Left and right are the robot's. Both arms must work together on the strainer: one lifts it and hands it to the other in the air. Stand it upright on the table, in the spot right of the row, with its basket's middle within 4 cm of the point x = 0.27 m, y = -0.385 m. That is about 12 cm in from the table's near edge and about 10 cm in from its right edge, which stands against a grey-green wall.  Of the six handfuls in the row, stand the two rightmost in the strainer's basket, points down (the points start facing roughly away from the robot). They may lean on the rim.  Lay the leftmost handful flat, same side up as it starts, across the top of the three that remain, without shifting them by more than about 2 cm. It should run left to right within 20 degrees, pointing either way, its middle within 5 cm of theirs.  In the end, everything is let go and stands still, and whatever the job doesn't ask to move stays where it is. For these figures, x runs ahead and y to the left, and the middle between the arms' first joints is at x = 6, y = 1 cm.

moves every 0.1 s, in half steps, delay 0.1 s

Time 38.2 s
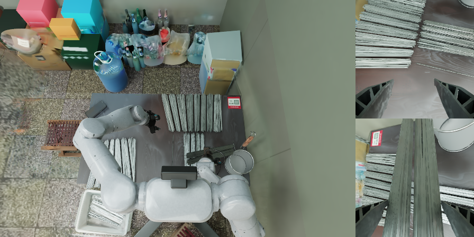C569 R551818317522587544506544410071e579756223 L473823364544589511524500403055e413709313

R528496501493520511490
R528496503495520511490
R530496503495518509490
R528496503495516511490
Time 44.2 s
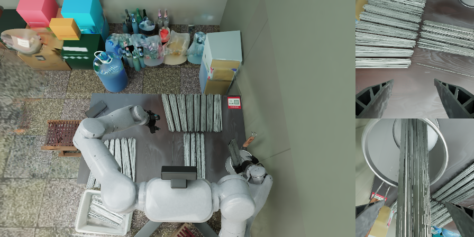C569 R598826311486586550412513454082e563756216 L473823364544589511524500403056e413709313

R499496494
R498502496
R498502496
R498502496
R498502496
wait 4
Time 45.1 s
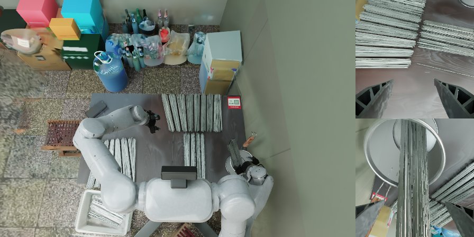C569 R598826311486586550412513454082e564755214 L473823364544589511524500403056e413709313

R472518477492478497500e509492491
R413558412469428491500e536474476
R383582341447392489500e557458468
R416564342451410493500e554462474
R470526421478458498500e529480487
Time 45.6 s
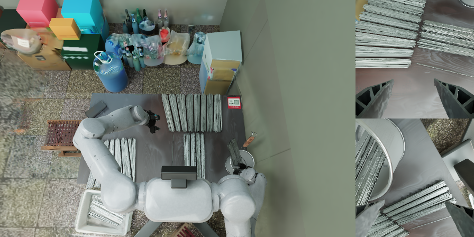C569 R579839286473596511453497412082e569751210 L473823364544589511524500403056e413709313

R496504480494490499500
hold
hold
hold
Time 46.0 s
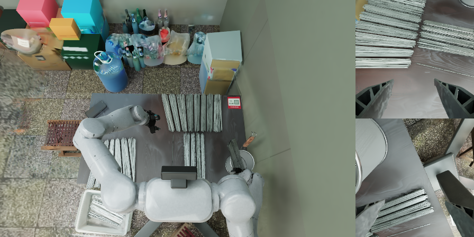C569 R579839283473596507457495410082e572749209 L473823364544589511524500403056e413709313

R496506502500496500500e502502504
R487520509502490498500e499510512
R472538523504480496500e496522522
R450552539506470495500e494532537
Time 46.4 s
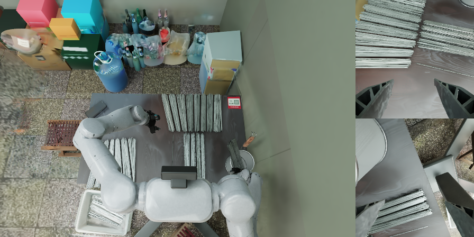C569 R577843284475597505464496407082e572751212 L473823364544589511524500403056e413709313

R431560551510460495500e491540547
R414564563512448495500e490542555
R399564571513438493500e489546565
R387560580517430492500e485544574
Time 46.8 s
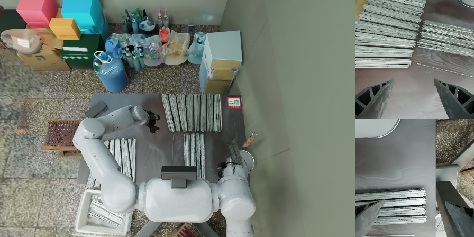C569 R562857294480598503501504400082e570758222 L473823364544589511524500403056e413709313

R378552581521422492500e486542580
R378544581521416490500e486536584
R381536576521412488500e485532588
R391528573523412486500e485526588
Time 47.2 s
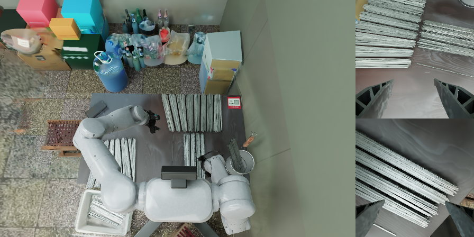C569 R539867309485599507559514420082e567765237 L473823364544589511524500403056e413709313

R404520564520412482500e487518586
R423516554518416480500e488514582
R441512550516424480500e489508573
R460512542512434481500e490504563
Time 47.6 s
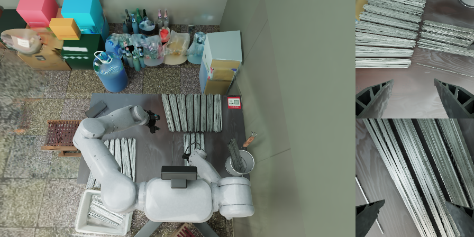C569 R523871318494599513595510471082e565769252 L473823364544589511524500403056e413709313

R474508537510446483500e491502553
R487504529509462485500e496500539
R492500519505478491500e496500524
R495498511502490498500e499500512
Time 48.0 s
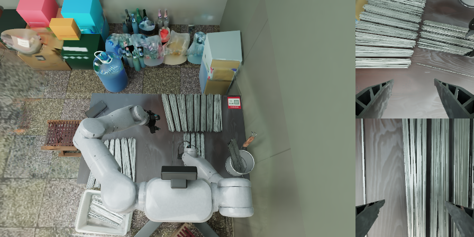C569 R520873323500599517600500500082e564769260 L473823364544589511524500403056e413709313

R497498506
R498500504
R500500504
R500500504
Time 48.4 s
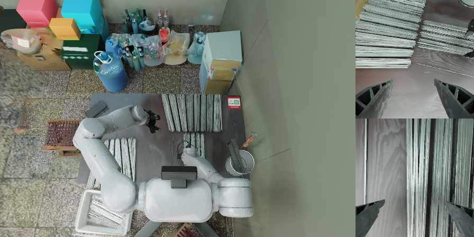C569 R520873324500599517600500502082e564769261 L473823364544589511524500403056e413709313

R498498504
hold
hold
hold
R499510506500500500487
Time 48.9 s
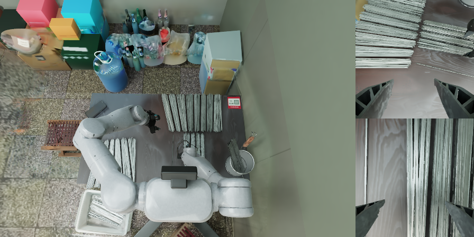C569 R520873324499599517600500502082e563769262 L473823364544589511524500403056e413709313

R499522510500500500487
R497526512500500500480
R495526513500500500486
R495524511502500500492
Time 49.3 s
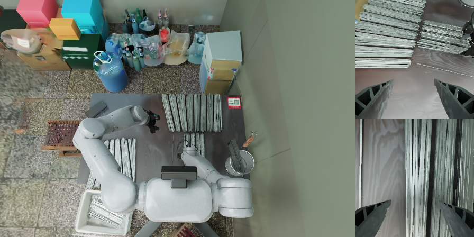C569 R520878326500599517600500502058e561769265 L473823364544589511524500403056e413709313

R497522506
R498516500
R498514500
R498514500
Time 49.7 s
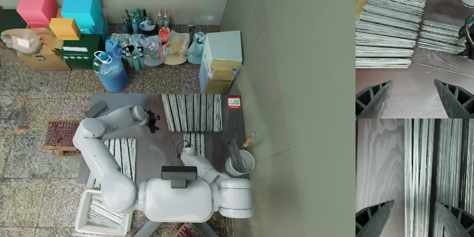C569 R519881326500598518600500502057e559769268 L473823364544589511524500403056e413709313

R498512500
R498510502
R496512502
R498512500
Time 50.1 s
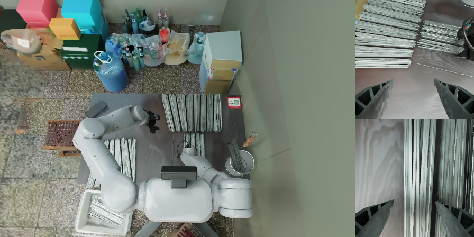C569 R519884327499598518600500502056e557769269 L473823364544589511524500403056e413709313

R500508500
hold
hold
hold
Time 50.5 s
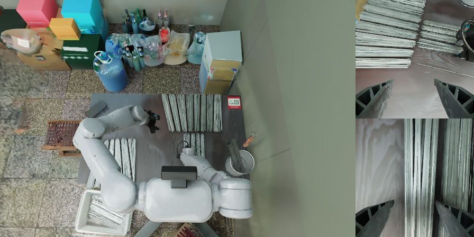C569 R519885327500598518600500502056e556769270 L473823364544589511524500403056e413709313

hold
R502500500500502500460
R502500500500500500460
R500500500500500500460
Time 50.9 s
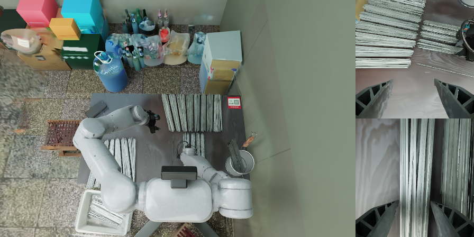C569 R519885327500598518600500502043e556769270 L473823364544589511524500403056e413709313

R498500500500500500460
R500500500500500500460
R499490494
R499480488
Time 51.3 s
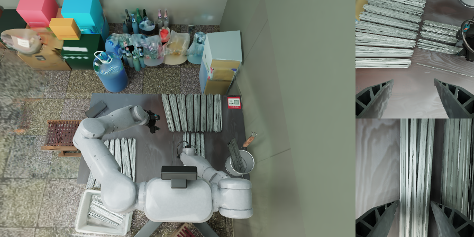C569 R519884327500598518600500502043e557769269 L473823364544589511524500403056e413709313

R499474490
R502472496
R502470500
R502470500
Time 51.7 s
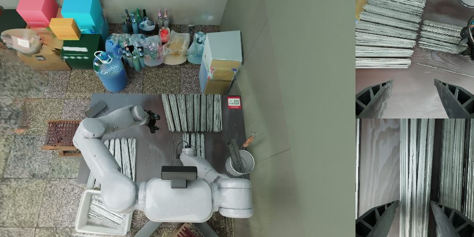C569 R519878325500598518600500502043e560769265 L473823364544589511524500403056e413709313

R502472498
R502472498
R502484498
R502494500
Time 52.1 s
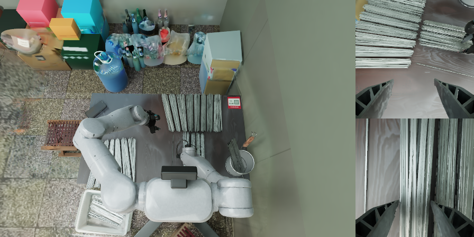C569 R518874325500598518600500502043e562769263 L473823364544589511524500403056e413709313

hold
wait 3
R506500501500510500490
R508500503500520500490
R510500503500532500490
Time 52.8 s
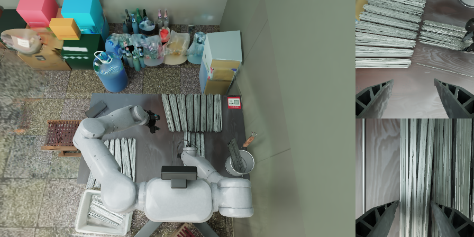C569 R521873326502598518600499495043e562769262 L473823364544589511524500403056e413709313

R510502501498538502490
R512502499498538502490
R512500501500538500490
R510500501500538500490
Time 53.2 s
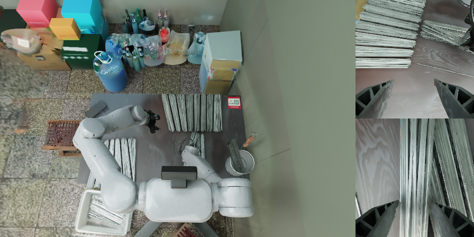C569 R525873326507598517595499468043e558770260 L473823364544589511524500403056e413709313

R508502501498538502490
R510502501498540502490
R512500503500540500490
R510500501500538500490
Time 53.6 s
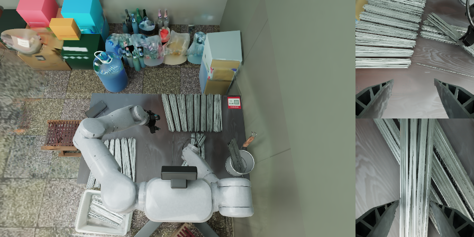C569 R528873327511598514582499442043e554770259 L473823364544589511524500403056e413709313

R510502501500538502490
R512502501500538502490
R512500501500538502490
R510500503498538502490
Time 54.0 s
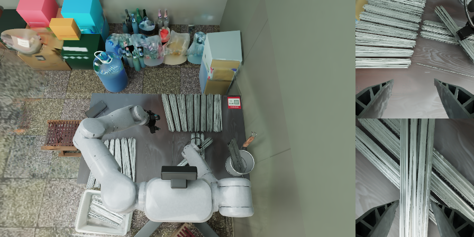C569 R532874328514598511562500422043e550770259 L473823364544589511524500403056e413709313

R510502503498540500490
R511500507500540500490
R509498509502538502490
R513498509500538502490
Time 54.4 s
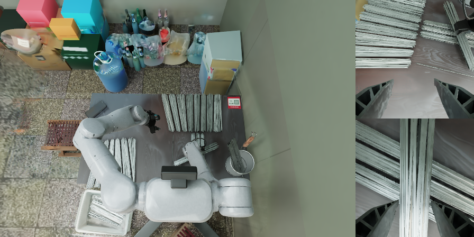C569 R535874328517598506537500407043e546770261 L473823364544589511524500403056e413709313

R513498507500538500490
R509498509500534500490
R505502508500530502490
R503512506500520502490
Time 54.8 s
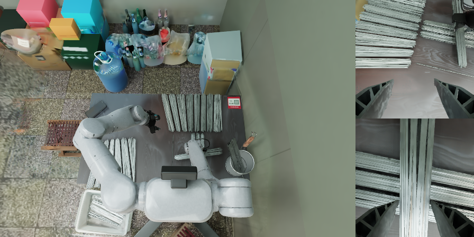C569 R538874329518598501513499401043e544769263 L473823364544589511524500403056e413709313

R501520506500510500490
R498522504
R497522506
R494516505
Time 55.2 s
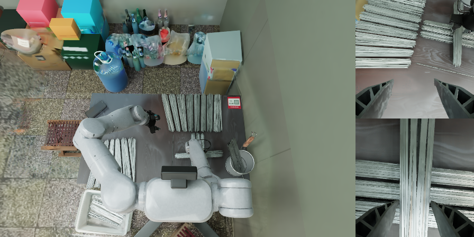C569 R539879329518598501508499400043e543768267 L473823364544589511524500403056e413709313

R496510504
R494506505
R496504504
R496502504502500500516
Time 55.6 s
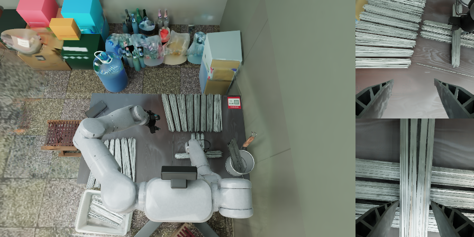C569 R539881329518598501508499400043e542768269 L473823364544589511524500403056e413709313

R496502502502500500516
R496502498500500502513
R496500498
hold
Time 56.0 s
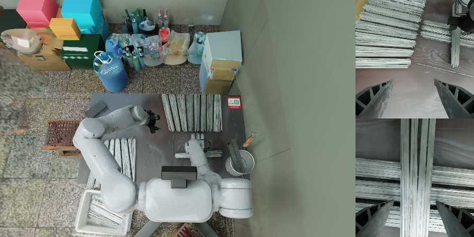C569 R539881330517598501508500400057e542768269 L473823364544589511524500403056e413709313

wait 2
R502492498
R504482498
R506478501
R510478501
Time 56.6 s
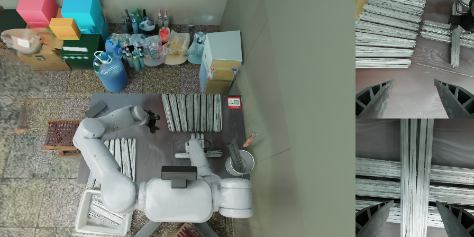C569 R539878329517599501508500400057e543768267 L473823364544589511524500403056e413709313

R510478501500498498506
R510478499500498498506
R508478501502500500505
R508478501
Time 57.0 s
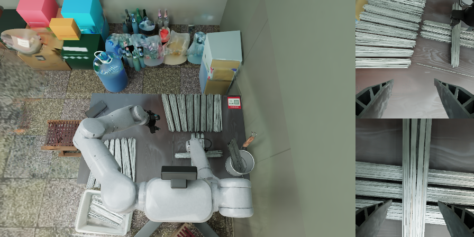C569 R540873329517599501508500400063e543769263 L473823364544589511524500403056e413709313

R508478499
R508478501
R506486501
R504496502
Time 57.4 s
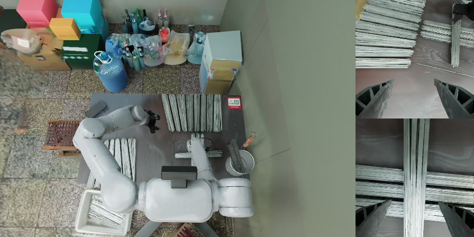C569 R541869330517599501507500400064e544769261 L473823364544589511524500403056e413709313

hold
hold
hold
hold
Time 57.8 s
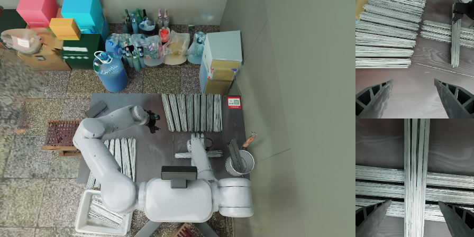C569 R541869330517599501507500400064e544769260 L473823364544589511524500403056e413709313

hold
hold
hold
hold
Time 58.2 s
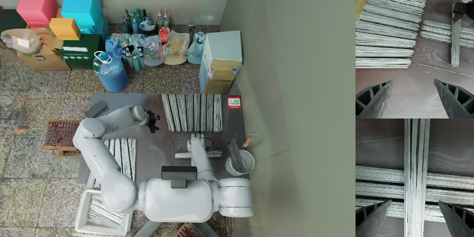C569 R541869329517598501508500400064e544769260 L473823364544589511524500403056e413709313

hold
hold
hold
hold
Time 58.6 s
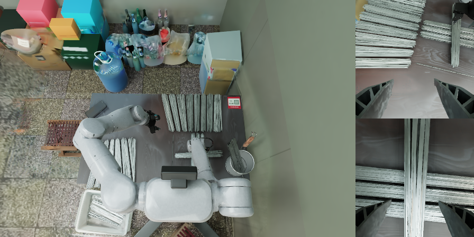C569 R541869329517598501508500400064e544769260 L473823364544589511524500403056e413709313

done
